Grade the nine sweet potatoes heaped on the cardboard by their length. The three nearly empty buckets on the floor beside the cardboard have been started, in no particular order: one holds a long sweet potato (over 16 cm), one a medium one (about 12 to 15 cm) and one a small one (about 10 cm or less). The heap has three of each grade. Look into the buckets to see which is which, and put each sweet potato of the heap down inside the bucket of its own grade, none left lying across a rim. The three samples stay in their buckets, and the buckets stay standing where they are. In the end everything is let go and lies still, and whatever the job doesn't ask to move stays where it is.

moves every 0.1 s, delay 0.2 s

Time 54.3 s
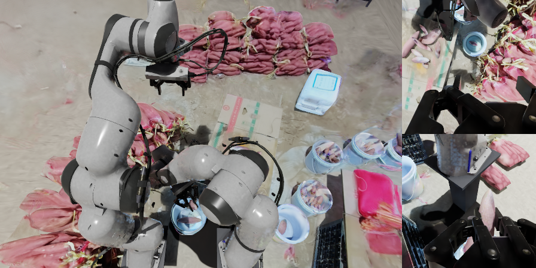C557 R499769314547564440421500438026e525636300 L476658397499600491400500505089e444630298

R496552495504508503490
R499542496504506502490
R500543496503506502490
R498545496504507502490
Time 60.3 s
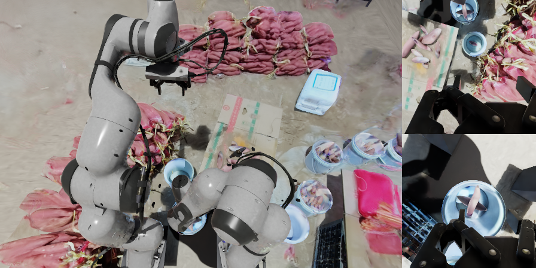C557 R492793312509598483411500455074e535631287 L475659397499600491400500505089e444630298

R508426496
R507419497
R506436500
R505456502
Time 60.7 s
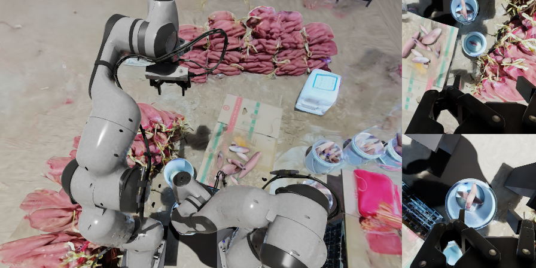C557 R492773310506599486410499456074e559629269 L475659397499600491400500505089e444630298

R506477502
R507490501
R506496501
R503499501
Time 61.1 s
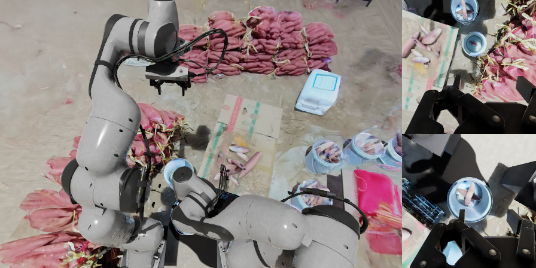C557 R493760311505599488410499456074e573633259 L475659397499600491400500505089e444630298

hold
hold
R498499500
R498499500
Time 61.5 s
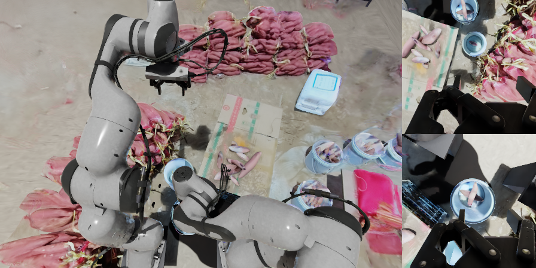C557 R494760311506599488410500457074e573633258 L475659397499600491400500505089e444630298

R498499500
hold
hold
hold
hold
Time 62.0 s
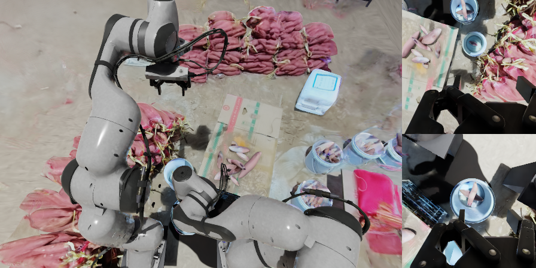C557 R494759311506599488410500457074e573633258 L475659397499600491400500505089e444630298

R499501502e497499502
R500502508500499501500e493498502
R500502518500498502500e487496503
R503504531500497504500e480494504
R505506544500495505500e472492507
R508509557501494507500e466490513
R513511566502493507500e461489519
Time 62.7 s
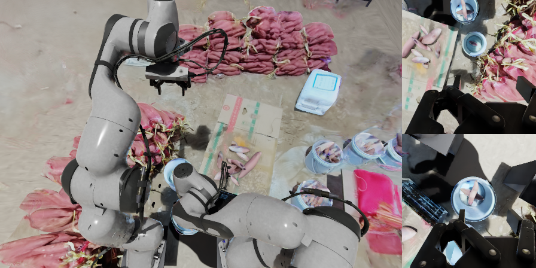C557 R495759315505599487410499457074e571632259 L475659397499600491400500505089e444630298

R520514573503492508500e459490526
R529516578503492508500e459490532
R538518582504491507500e461492539
R548520583505491507500e465494545
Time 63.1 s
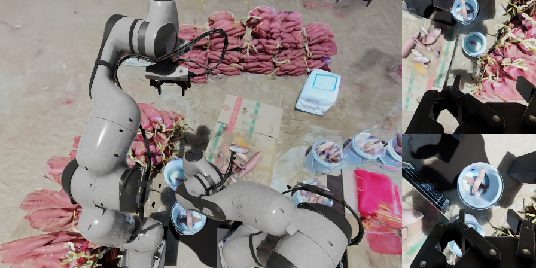C557 R500761333500599489412494452074e562630262 L475659397499600491400500505089e444630298

R557522581506491506500e470496550
R566524577507491505500e477499553
R572525571508491504500e485501554
R577525564508491503500e492503554
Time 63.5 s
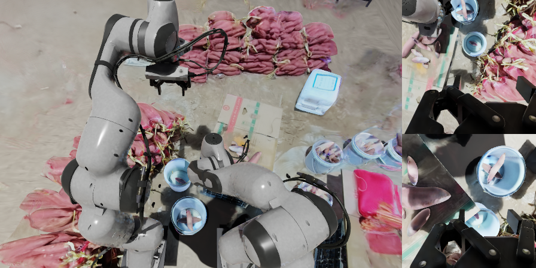C557 R519766359495600494417492445074e552628274 L475659397499600491400500505089e444630298

R579525555508492502500e499505552
R579525546508492501500e505507548
R575523537508493501500e509508543
R568521529507493500500e511508537
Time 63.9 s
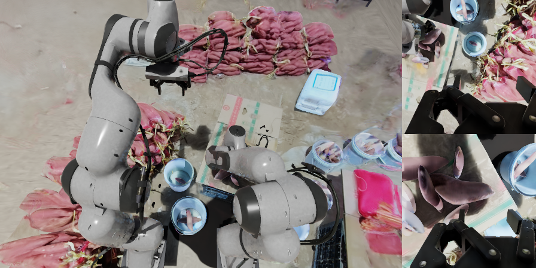C557 R541772373494600499420494440074e551629286 L475659397499600491400500505089e444630298

R558518523506494500500e511508531
R545514518506495499500e509506524
R529509514505496500500e507505516
R513505510505497500500e504503509
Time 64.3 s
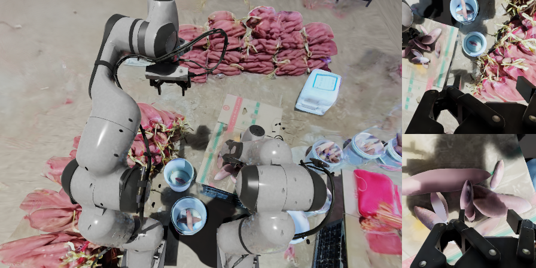C557 R562777380494600502423497436074e554631296 L475659397499600491400500505089e444630298

R502502508504498500500
R496500507504498500500
R496499506504498501500
R497499506504499500500
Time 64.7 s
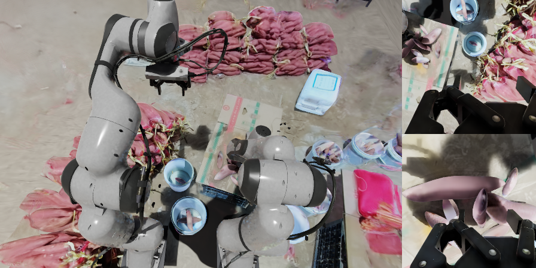C557 R568779381495600503424498435074e555632300 L475659397499600491400500505089e444630298

R498499506504499500500
R499500504504499500500
hold
R499501498
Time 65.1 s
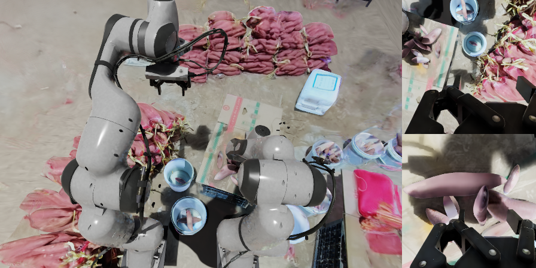C557 R568779383495600505425500434074e555632300 L475659397499600491400500505089e444630298

R499501497
R499500497
R499499498
hold
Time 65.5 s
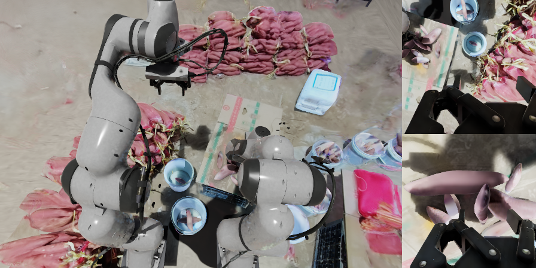C557 R568780383495600507425500434074e555632300 L475659397499600491400500505089e444630298

hold
hold
hold
hold
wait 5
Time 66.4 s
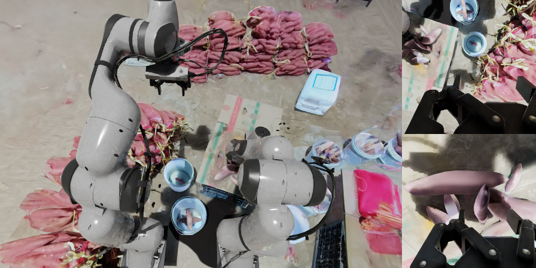C557 R568779383495600507425501434074e555632300 L475659397499600491400500505089e444630298

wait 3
R498516500496501498500
R496530500493501496500
R496531501493501496500
R497532504495501497500
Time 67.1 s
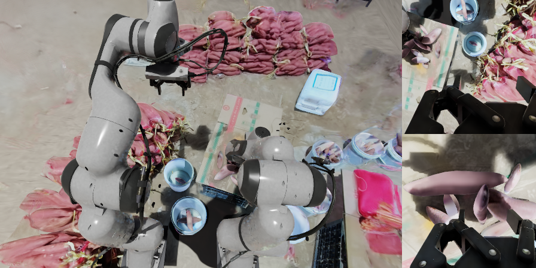C557 R568780382495600506425500434074e555632300 L475659397499600491400500505089e444630298

R499529509497501497500
R502527510
R502527510
R502527510
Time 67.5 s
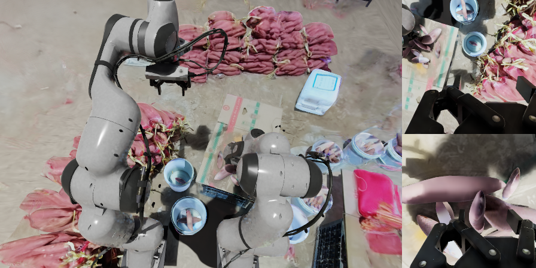C557 R566787381497600501425499434074e556634306 L475659397499600491400500505089e444630298

R501527510
R501523510
R500519510
R500514510500501499460
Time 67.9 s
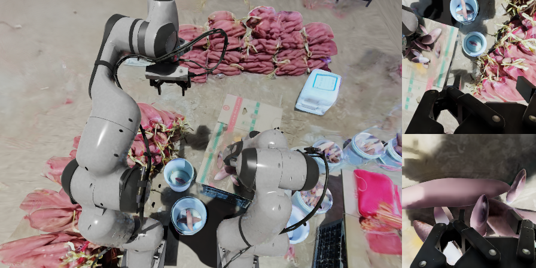C557 R567792381497600501425499434074e556636311 L475659397499600491400500505089e444630298

R500511509500501499460
R500509509500501499460
R500508508500501499460
R500507508500501499460
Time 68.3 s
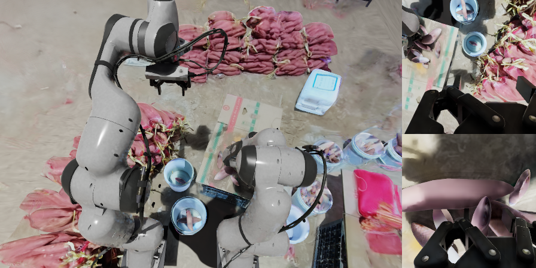C557 R567795381498600501425499434049e556638314 L475658397499600491400500505089e444630298

R500507508500501499461
R499508506499501499471
R499507505499500499472
R499507503499500499472
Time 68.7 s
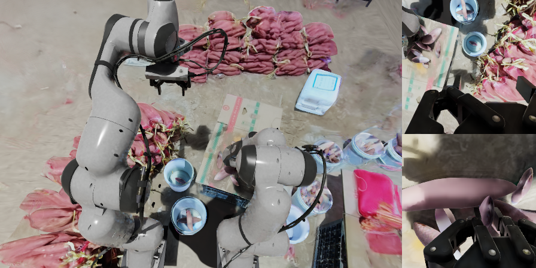C557 R567795382498600502424499435027e556638315 L475658397499600491400500505089e444630298

R499507502499500500473
R498507502
R498507502
R498507501
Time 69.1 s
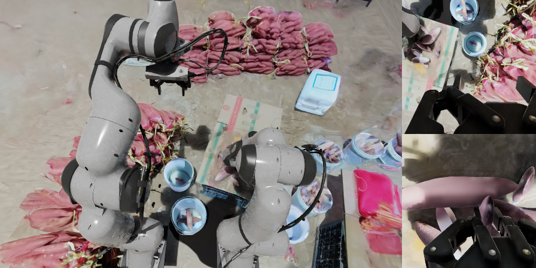C557 R567795383498600502424500435027e557638315 L475658397499600491400500505089e444630298

R498507501
R498501501
R498495501
R498481501
R498467501
R499446500
R499429498
R500417496
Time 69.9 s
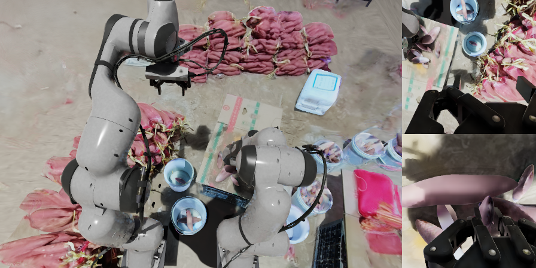C557 R567792384498600501424500435027e556637313 L475658397499600491400500505089e444630298

R501412493
R502412491
R502415489
R503417489
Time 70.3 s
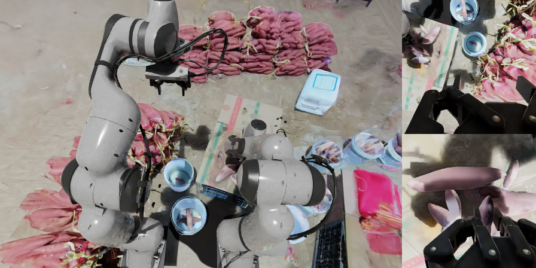C557 R566773386498600501424499435027e554631298 L475658397499600491400500505089e444630298

R503419490
R503441490
R503463490
R503482490
